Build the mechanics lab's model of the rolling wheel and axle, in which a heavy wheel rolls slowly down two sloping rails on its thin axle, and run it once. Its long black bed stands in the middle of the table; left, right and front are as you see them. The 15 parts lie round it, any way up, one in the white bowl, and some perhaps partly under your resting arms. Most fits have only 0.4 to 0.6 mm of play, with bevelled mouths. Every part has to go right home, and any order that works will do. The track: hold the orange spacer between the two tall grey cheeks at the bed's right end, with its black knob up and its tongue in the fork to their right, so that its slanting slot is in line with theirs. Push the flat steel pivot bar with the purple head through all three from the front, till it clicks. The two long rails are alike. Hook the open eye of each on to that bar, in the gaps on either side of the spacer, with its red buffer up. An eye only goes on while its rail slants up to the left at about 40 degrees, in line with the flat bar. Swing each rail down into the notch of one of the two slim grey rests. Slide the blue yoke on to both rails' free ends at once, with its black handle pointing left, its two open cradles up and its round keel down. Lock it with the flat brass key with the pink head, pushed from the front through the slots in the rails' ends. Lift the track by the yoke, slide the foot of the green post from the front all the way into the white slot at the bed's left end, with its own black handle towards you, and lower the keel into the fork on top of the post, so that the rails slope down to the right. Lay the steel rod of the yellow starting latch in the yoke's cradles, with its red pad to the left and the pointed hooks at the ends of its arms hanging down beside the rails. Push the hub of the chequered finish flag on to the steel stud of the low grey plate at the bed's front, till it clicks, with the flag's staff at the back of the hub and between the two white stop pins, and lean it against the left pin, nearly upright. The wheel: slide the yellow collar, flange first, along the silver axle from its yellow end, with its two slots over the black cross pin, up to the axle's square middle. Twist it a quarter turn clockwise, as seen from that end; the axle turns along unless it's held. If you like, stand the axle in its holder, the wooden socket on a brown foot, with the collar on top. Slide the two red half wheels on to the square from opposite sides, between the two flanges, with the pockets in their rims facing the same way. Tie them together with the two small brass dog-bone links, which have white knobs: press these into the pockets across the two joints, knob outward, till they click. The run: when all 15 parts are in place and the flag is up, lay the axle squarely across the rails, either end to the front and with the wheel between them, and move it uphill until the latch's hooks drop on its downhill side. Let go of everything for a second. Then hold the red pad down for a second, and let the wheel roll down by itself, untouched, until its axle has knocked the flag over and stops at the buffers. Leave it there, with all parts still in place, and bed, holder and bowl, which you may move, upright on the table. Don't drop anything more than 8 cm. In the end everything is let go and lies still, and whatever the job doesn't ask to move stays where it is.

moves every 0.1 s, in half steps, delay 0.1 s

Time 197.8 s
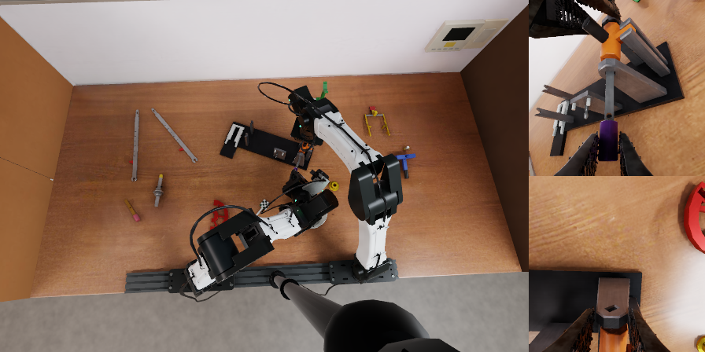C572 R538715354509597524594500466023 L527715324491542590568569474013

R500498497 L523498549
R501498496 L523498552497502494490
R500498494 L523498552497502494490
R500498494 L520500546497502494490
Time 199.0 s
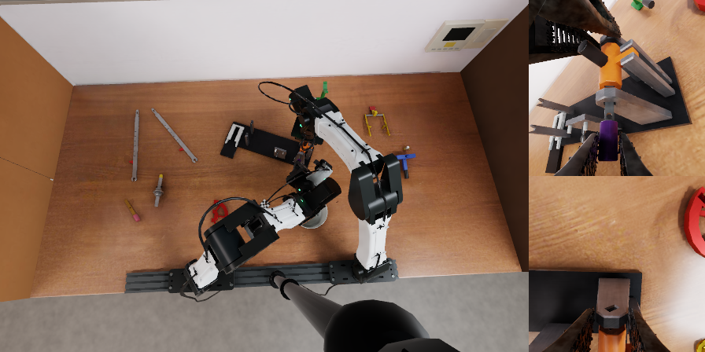C572 R538715355509597524594500467023 L530715332492543590569568474013

R501500496 L511498524
R501500496 L511498524
R501500496 L511498524
L511498524
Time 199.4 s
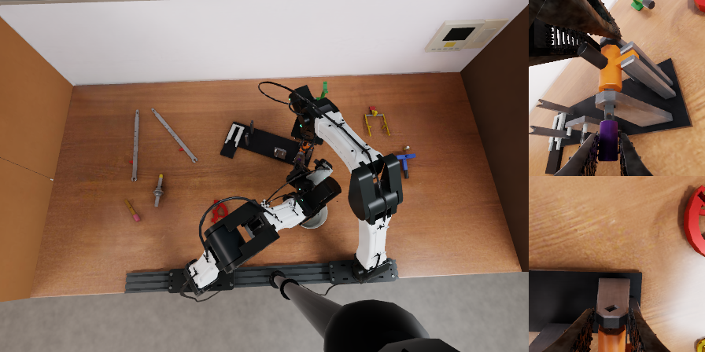C572 R538715354509597524594500466023 L530715332492543590569568474013

L509500517
L507500510
L504500504
L504500504
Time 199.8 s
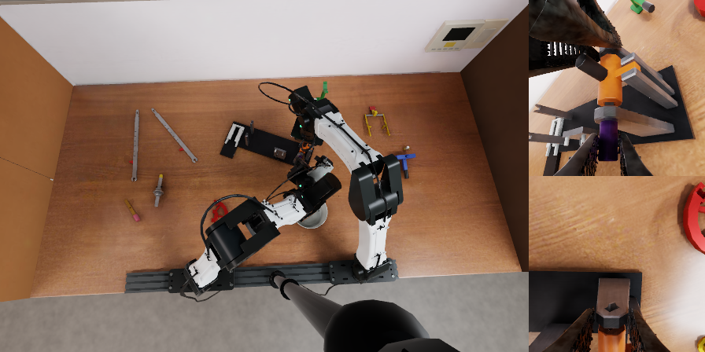C572 R538715354509597524594500465026 L531715334492543590569567474016

L504500504
L501500501
L500500500
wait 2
R500500500500498500528 L500500500500500500528
R500500500500498500528 L500500500500500500528
R499500499500498500522 L500500500500500500520
R499512499497494497500 L506502494
R500518500496494496500 L507502493
